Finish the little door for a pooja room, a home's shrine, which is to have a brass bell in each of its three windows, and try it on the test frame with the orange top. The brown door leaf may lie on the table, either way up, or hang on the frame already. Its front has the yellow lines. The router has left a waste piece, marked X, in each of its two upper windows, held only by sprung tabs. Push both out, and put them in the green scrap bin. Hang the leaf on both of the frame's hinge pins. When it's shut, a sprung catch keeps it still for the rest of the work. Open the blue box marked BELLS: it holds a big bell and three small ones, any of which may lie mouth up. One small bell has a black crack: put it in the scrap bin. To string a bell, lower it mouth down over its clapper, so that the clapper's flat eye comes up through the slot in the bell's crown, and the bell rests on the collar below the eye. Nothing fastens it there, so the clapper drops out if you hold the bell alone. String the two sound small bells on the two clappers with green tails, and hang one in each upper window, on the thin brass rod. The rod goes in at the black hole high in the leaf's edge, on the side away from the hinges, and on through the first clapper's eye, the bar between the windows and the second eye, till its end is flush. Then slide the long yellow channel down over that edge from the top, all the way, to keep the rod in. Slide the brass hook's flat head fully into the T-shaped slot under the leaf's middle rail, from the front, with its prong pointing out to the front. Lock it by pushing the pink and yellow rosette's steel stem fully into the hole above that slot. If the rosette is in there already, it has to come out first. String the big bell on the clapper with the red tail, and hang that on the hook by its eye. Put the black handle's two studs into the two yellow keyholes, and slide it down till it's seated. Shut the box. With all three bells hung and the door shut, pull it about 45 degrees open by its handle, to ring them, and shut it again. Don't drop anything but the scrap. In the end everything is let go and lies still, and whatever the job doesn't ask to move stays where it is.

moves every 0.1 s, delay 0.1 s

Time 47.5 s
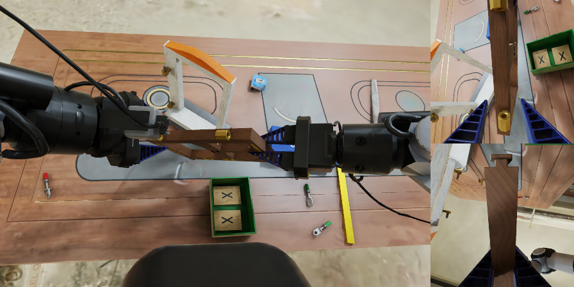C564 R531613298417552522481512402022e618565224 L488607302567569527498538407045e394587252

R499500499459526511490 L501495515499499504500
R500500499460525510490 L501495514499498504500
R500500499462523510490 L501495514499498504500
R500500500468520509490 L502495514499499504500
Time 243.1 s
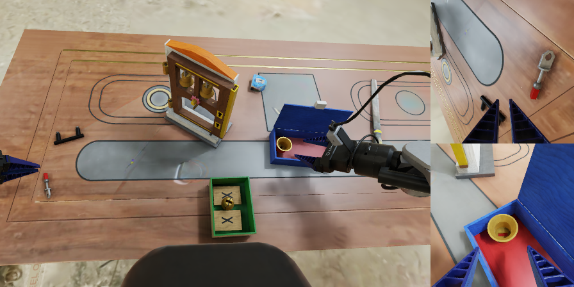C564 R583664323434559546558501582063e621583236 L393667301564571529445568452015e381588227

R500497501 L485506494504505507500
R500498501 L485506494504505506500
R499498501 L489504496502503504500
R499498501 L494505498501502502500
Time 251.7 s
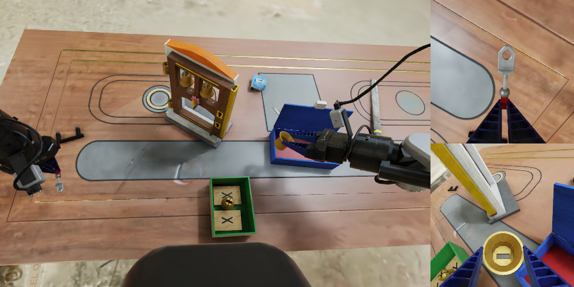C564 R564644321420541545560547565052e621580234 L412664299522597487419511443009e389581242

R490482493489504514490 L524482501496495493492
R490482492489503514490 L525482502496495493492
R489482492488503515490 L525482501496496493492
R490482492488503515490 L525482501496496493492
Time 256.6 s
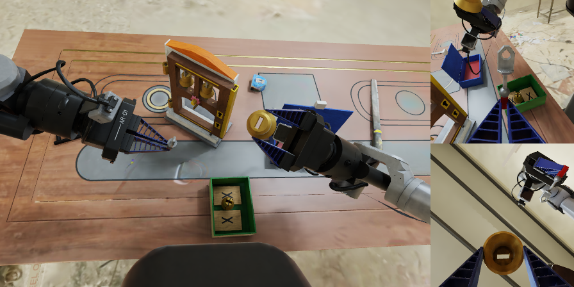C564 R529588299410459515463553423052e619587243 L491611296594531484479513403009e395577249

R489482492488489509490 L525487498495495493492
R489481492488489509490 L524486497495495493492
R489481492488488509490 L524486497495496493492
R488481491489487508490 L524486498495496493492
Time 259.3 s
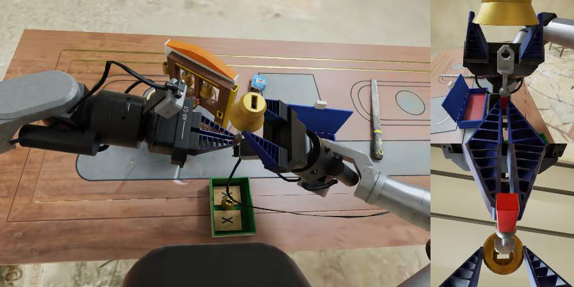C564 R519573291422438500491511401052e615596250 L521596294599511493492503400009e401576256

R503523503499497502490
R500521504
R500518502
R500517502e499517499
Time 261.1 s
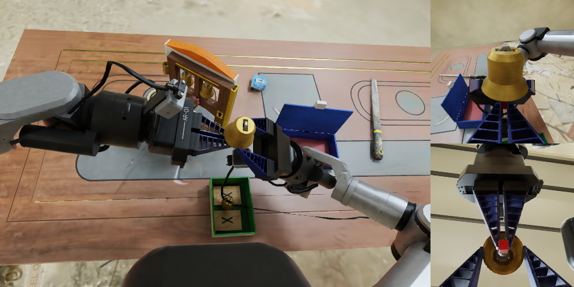C564 R519588293423437499494510401052e612611252 L521596294599511492492503400009e401576256

R501506500
R501507500
R500509501499501498490
R500508500e502508494
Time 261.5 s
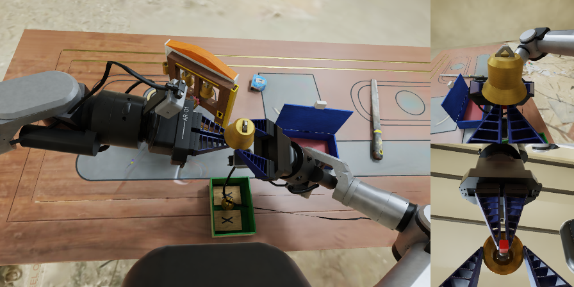C564 R519590293422438499493510401052e613611251 L521596294599511492492503400009e401576256

R500506500499501499516e502508494
R501500500500500501516
R500500499500500500513
hold
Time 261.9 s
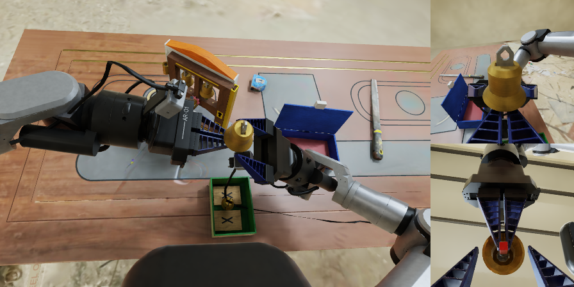C564 R519592293421439500492509401066e613613250 L521596294599511492492503400009e401576256

hold
hold
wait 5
R512509501
R524518501
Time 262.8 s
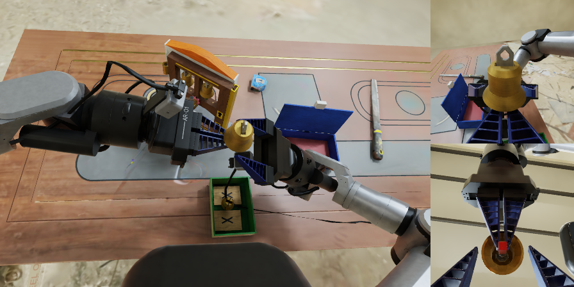C564 R521592293421438500493510401066e614612249 L521596294599511492492503400009e401576256

R521519502
R515515505501506496500
R514511508503511494500e511498483
R514509510504514492500e513495479
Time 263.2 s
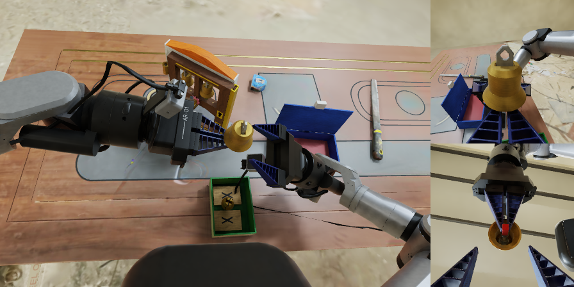C564 R528598294419441504487512402066e616612246 L521596294599511492492503400009e401576256

R514506511506516492500
R513505511506515491500
R513505511506514490500
R512504510506513490500 L496513507500495500492
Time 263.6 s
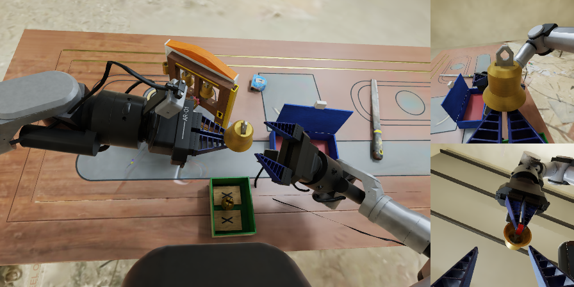C564 R534601299414452518468523408066e620607239 L521596294599511492492503400009e401577256

R511504509505511491500 L492526514499490500492
R508503507503508494500 L492526512498491500492
R507503506503507494500 L493525511498491500492
R507504506504508493500 L491528514499489500492
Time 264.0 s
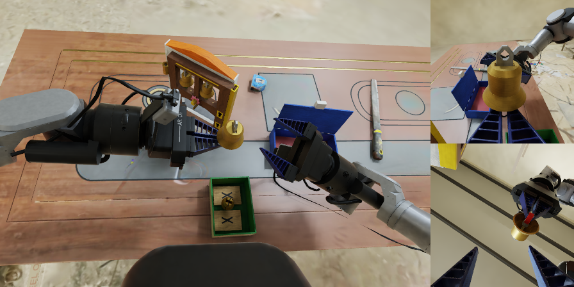C564 R538604303412462529457534416066e623600234 L518606300599511506506503400009e398581254

R509503508504509492500 L489532515498488500492
R505501504502505495500 L494518508499493500492
R505501504503504495500 L495519508499493500492
R507503507504506493500e502491493 L492524514500490500492
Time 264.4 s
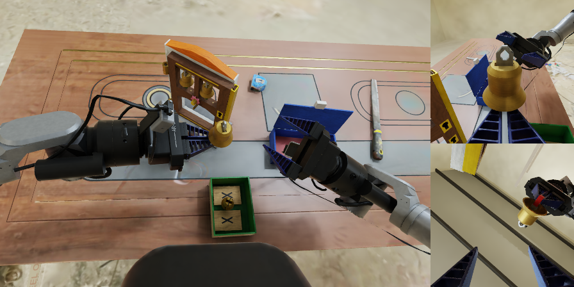C564 R541605305412468535453541422066e623595232 L515615305598511518518501402009e395588253

R509503508504507491500 L490532514498488500492
R509503507504507491500 L491529514498488500492
R509503508505507490500 L491529515498488500492
R508504507504507491500 L491526514498489500492
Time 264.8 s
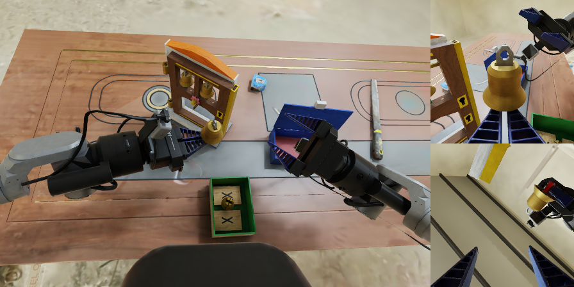C564 R544606308412477543452552430066e624589229 L511626312593513535535500407009e392599250

R508503508504507490500 L491526514498488499492
R509504508504506489500 L490527516499487500492
R508502507504505491500 L491525514498489500492
R509504507504505490500 L490523515499488499492
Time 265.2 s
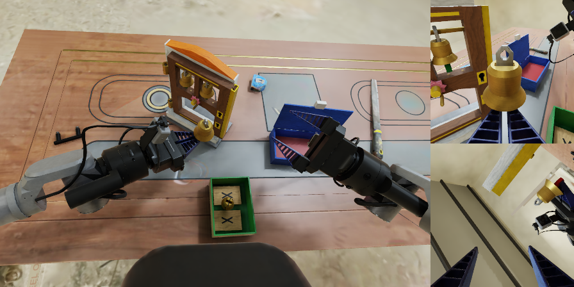C564 R549608311415488551455565439066e623581227 L506639319584514552553498415009e392617246

R509504508505506488500 L489525518499486500492
R508502507504505490500 L490522514498488500492
R508503507503504490491 L491520515499488500492
R510505509504505487491 L489524519499486500492
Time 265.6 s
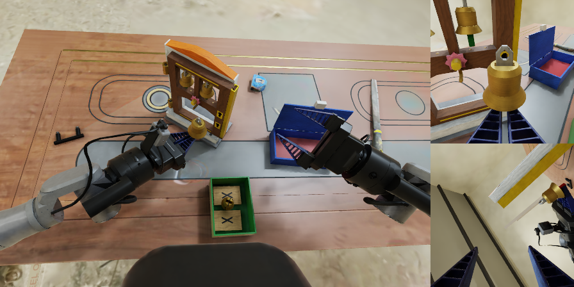C564 R552610315418499557462575446063e622575225 L502648326573515567568497427009e397632241

R507502507504503489495 L491521514499489500492
R507501506504502490500 L490519515499489500492e519531486
R509503508504503488500 L489519517499487500492
R509502508503503489500 L489519514498488499492
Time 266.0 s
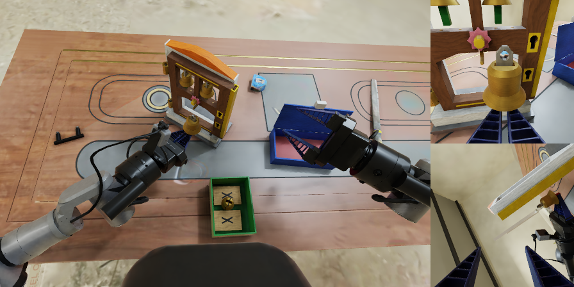C564 R556612317421509560471582451058e620571224 L498656332561516577579497438008e403643238

R507502507503502490500 L495513514499492499492
R507502506503502490500 L499509514500495500492
R507501506503502491500 L501506512500496500492
R505501505503501492500 L501503510500497500492
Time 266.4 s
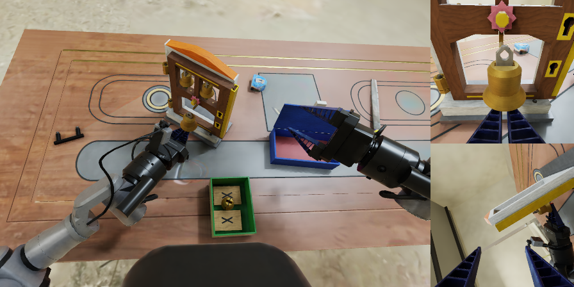C564 R559614320426519564484588455058e619567222 L496662338552517584585496448008e410650235

R502500503502500495500 L501501506
R502499503502500496500 L501499504
R505500504502501494500 L502498502
R506501505502501492500e495491501 L503498502
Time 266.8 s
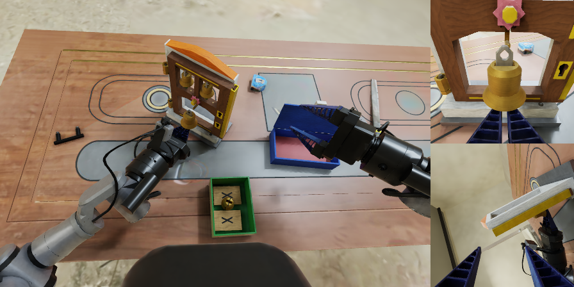C564 R561615321428523565490590457058e618565222 L496662340551518584586495449008e412651236

R505501505502501492500 L503499502
R505502505501501493500 L503499502
R503501503501500496500 L502499501
R501499502 L502499500
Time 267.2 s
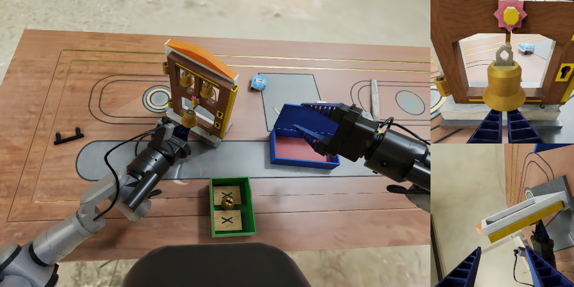C564 R562615323431529566498591458058e616562222 L496663341550518585586495450008e413651237

L502498499
L503498499
L503498499
L502499499
L502499499
L502499499
L502499499
L502499499
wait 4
L502499502501500501492
L504499504502500502492
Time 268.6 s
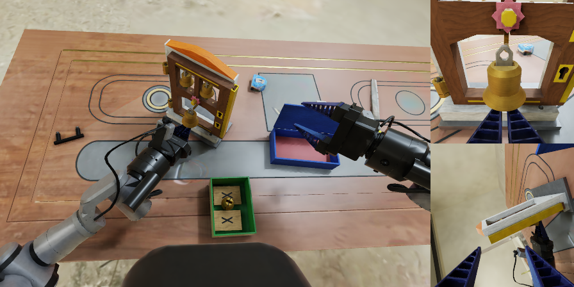C564 R563615323431529566499591459058e616562222 L497662341551517585586496449008e413651237

L504501506
L503502506
L502501505
L503501505
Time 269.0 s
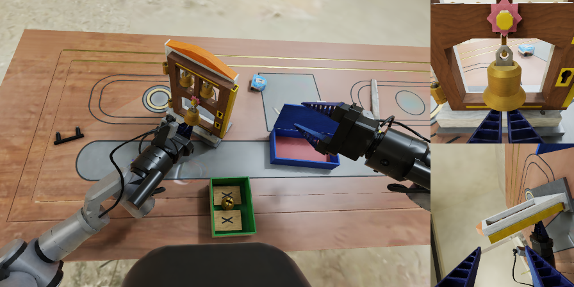C564 R563615323431529566499591459058e616562222 L498662343550517585586498449008e415651239

L504502506
L503501505
L501501503
hold
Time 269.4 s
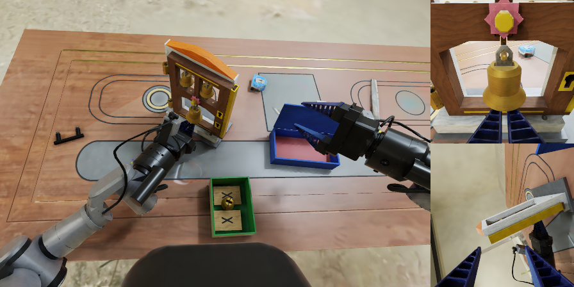C564 R563615323431529566499591459058e616562222 L500662345550517585586498449008e416651240

hold
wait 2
L502501502501501500492
L503501505502501499492
L502501504
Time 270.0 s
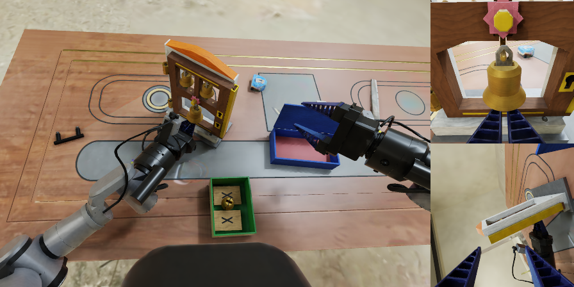C564 R563615323431529566499591459058e616562222 L500662345551516584586498448008e417651241

L501502505501500499492
L502502506502500499492
L501502505
L499501502500500499514
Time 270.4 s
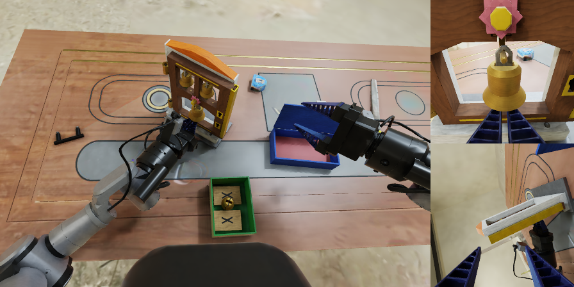C564 R563615323431529566499591459058e616562222 L502663347552513585585499448008e419653241

L498501501500500499510
L498501500500499500507
L497502501
L498502500
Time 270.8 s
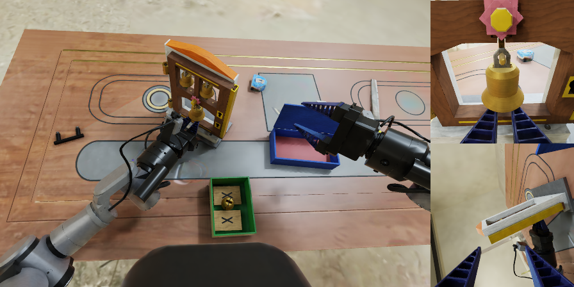C564 R563615323431529566499591459058e616562222 L502663348552512585585498448018e420653241

L498502500
L498501501
L498501501
L498501500
L498502500
L498502501
L498502501
L498502500
L498501500
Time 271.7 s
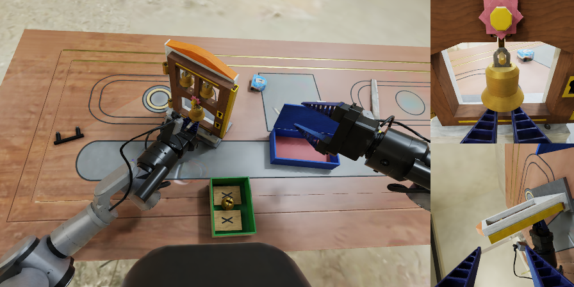C564 R563615323431529566499591459058e616562222 L502663348552512585585498448018e419653240

L498501500
L498501500
L498502501
L498502501
L498502501
L498501500
hold
R506503504500497493500 L491499488
R513507507499494486500 L483497475
R511502508500496490500 L485499480
R510502508501496490500 L481500485498498500505
R512506507500494487500 L471501485497495500505
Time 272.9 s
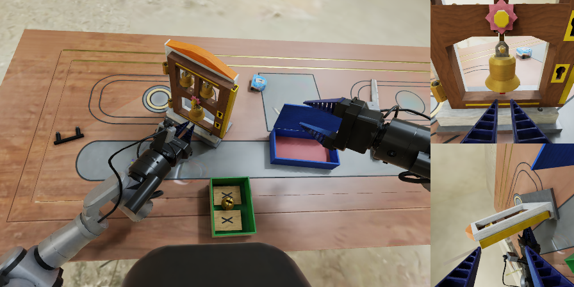C564 R567618325432542560517589458058e616563225 L496662340551513585586498449020e413653233

R510502508500496490500 L475502488497495500500
R509502507500497491500 L475503493496494500510
R509505506500495489500 L467504496495491500510
R510504507500495489500 L462505497495490501506e493501483
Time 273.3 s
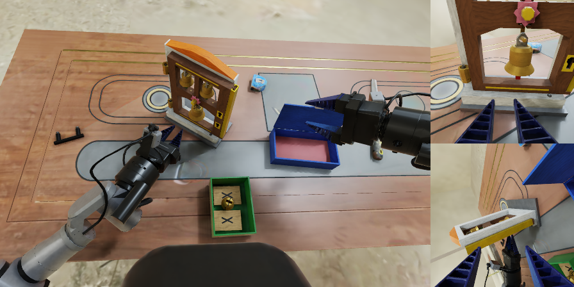C564 R571620328436553556534585460058e615563229 L484663336542518589591495458032e408652227

R511505507500495489500 L463505496494490501511
R512506507499495488500 L463505496494490500510
R511506507499495488500 L464505496495490500506
R510506507500495488500 L463506497494490501511
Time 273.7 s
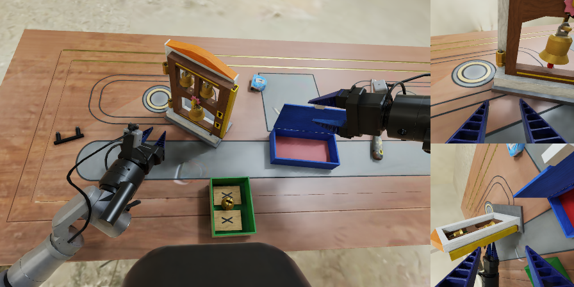C564 R575622330441562551549578461058e611560235 L471664335531525592595494469042e406652223

R511507507500495488500 L463505496494490501511
R511506507499495488500 L463504497495490501506
R511506507499495488500 L463506496495490500511
R510506508500495488500 L462505496494490500510
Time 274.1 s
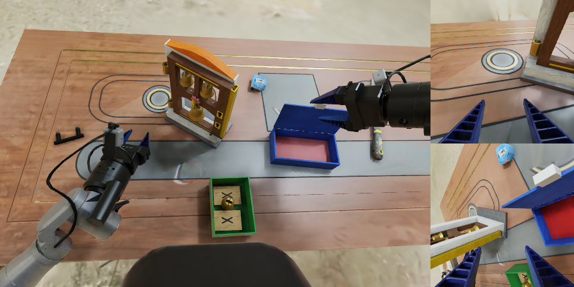C564 R580625334450573546566567465058e605556242 L454667333516533593599493486057e402650219

R510506507499495488500 L463505496494490501506
R510506507499494488500 L463504496495490501511e498499494
R510507508500494488500 L463506496494490500510e499500493
R510507508500495488500 L463506496494490500506
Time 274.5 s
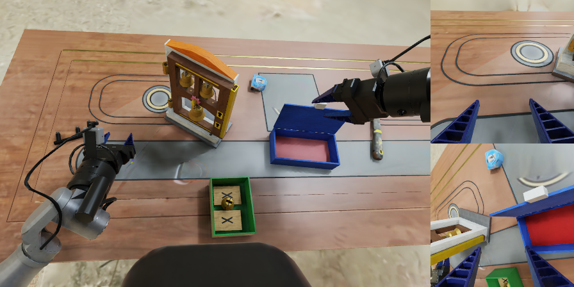C564 R584627336459581543577556470058e599555248 L441669332504540592600493499069e400648217

R509507508499495488500 L463504496495490501511
R509507508499495488500 L462505496494490501510
R509507508499495489500 L463506496494490501506
R509507508499495489500 L462505496495489501511
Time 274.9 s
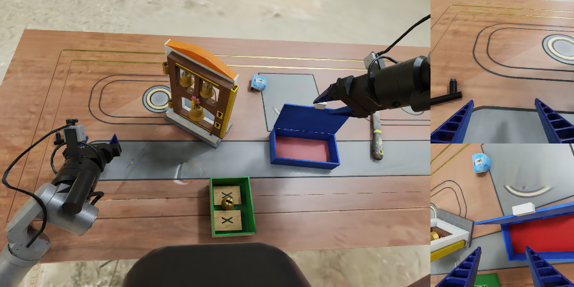C564 R588630340471587539588541475058e594554254 L426671330491548588599494513082e398646216

R509508509500495488500 L462505496495489500511
R508508509500494488500 L463504496494490500506
R507509509499495489500 L464504497495491501511
R506509509499496490500 L468503498496492501510
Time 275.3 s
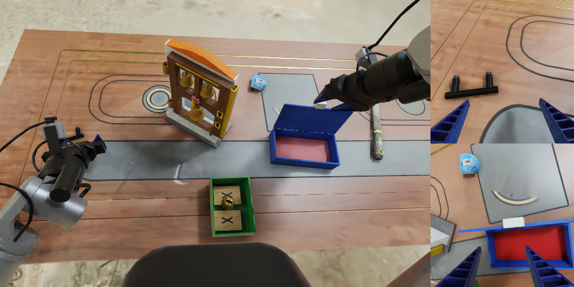C564 R592633343483591537595525482058e588555259 L412673328479554581596496527095e396644217

R505507508500496491500 L473504497496492501506
R504505506500497493500 L478501498497494501500e501500503
R504504504499498495500 L483501498498496500500
R505506505499498494500 L491501499499497499500
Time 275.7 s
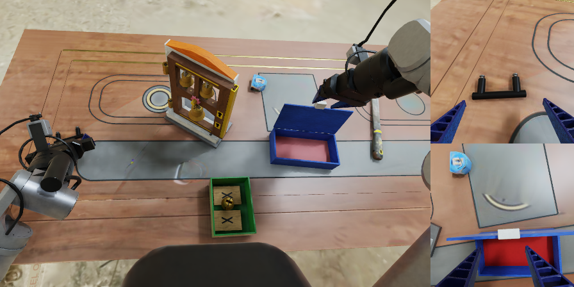C564 R593636347492593535598514487058e583557263 L401673328471558576593499536102e395643218

R504507506500498493500 L496502499
R503506506500498494500
R504506503499498495500
R505506503499498495500
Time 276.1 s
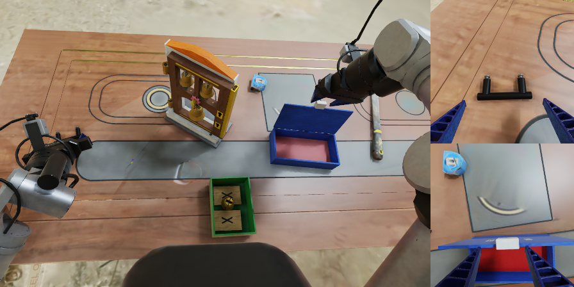C564 R594638349497594535599507489058e581558265 L400674327470558576593499537102e395643218

R504506504499498495500
R505505505500498495500
R504503503500499496500e503503501
R503501500e505502499
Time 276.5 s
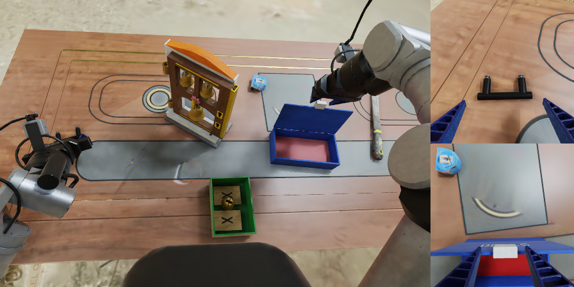C564 R596640351504594534600499492058e579560267 L400674327470558576593499538102e395643218

R497500500
R498501499
hold
hold
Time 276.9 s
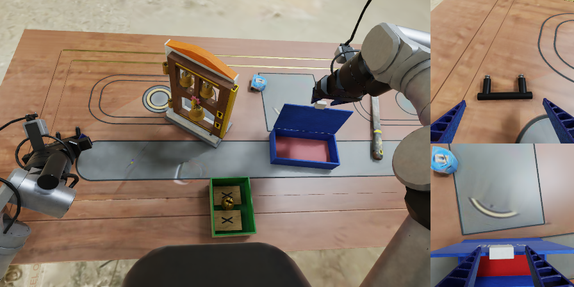C564 R595640350503594534600499492058e580560267 L400674327470558576593499538102e395643218

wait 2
R499509499499500501500
R499519497
R498515482
R497506467
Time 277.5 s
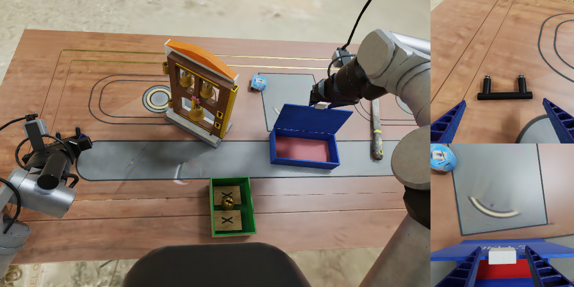C564 R595644349502594535600500492058e581560266 L400674327470558576593499538102e395643218

R500501471
R500506471500500500500
R501510467502500499500
R501510470
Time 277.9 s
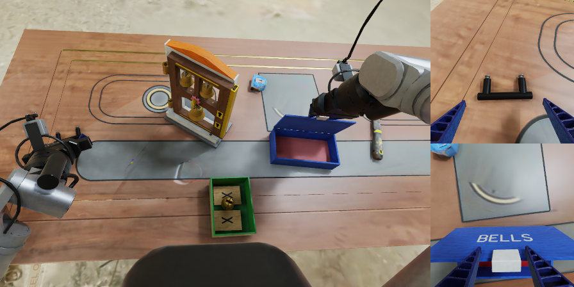C564 R593645339502593536600500493058e583551258 L400674327470558576593499538102e395643218

R501514472504500500500
R501518471509501499500
R501518471506501500500
R501520475506500499500
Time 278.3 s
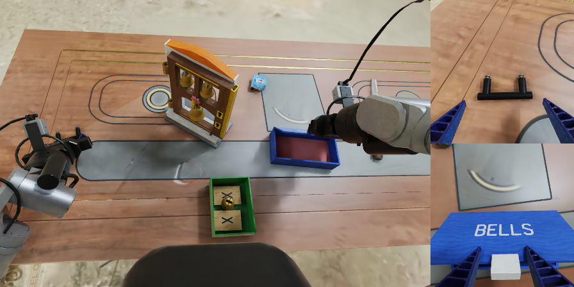C564 R593651328503589545600501493058e585545249 L400674327470558576593499538102e395643218

R502525478510501499500
R502524477506501499500
R503526481506501499500
R503527487508501499500
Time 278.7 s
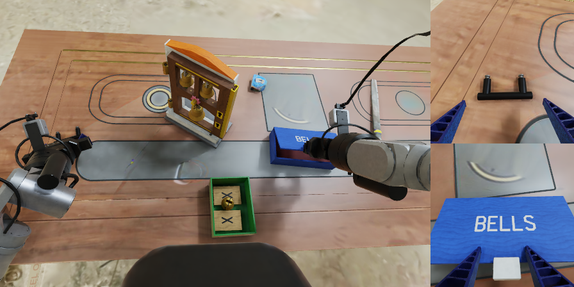C564 R592659323504581559600501493058e584543248 L400674327470558576593499538102e395643218

R503524484503501499500
R504517490502501499500
R504515495503501499500
R503511495
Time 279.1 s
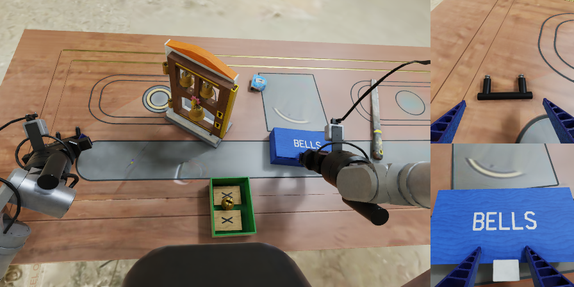C564 R593667319505577563600500492058e583546253 L400674327470558576593499538102e395643218

R500504497
R500496499
R500491499
R502483499
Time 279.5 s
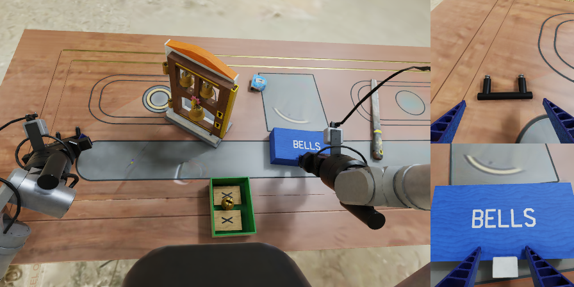C564 R592667319505577563600500493058e583547253 L400674327470558576593499538102e395643218

R504478498e504486478
R504485499e505492484
R503496499
R504502497
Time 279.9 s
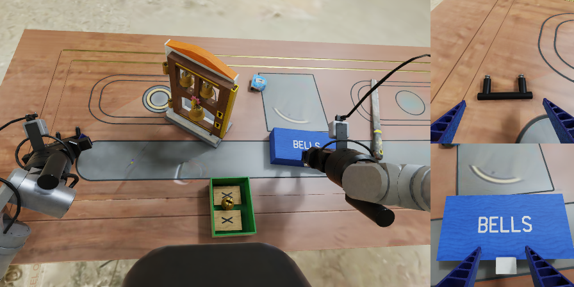C564 R592660319504577564600500493058e584543248 L400674327470558576593499538102e395643218

R504502497
R504501497
R504501497
R504502497
R504502497
R504501498
R504501498
R504501498
R504501498
R504501498
R503501499
hold
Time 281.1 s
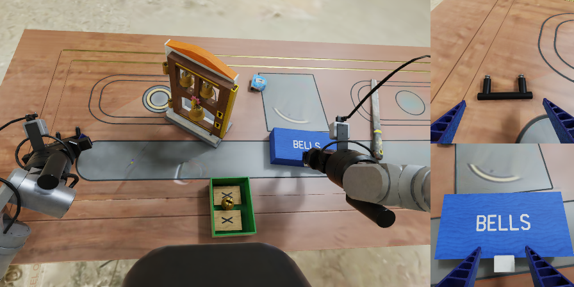C564 R592660318505577563600500492058e584543247 L400674327470558576593499538102e395643218

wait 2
L500506503
L499511506
L499512507499500501500
L499509506
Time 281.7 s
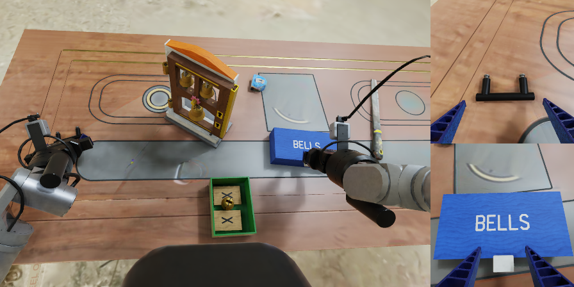C564 R593660318505577563600500492058e584543247 L400677329470559575592499538102e396644219

L501506504
L500505503
L500505504
L499506504
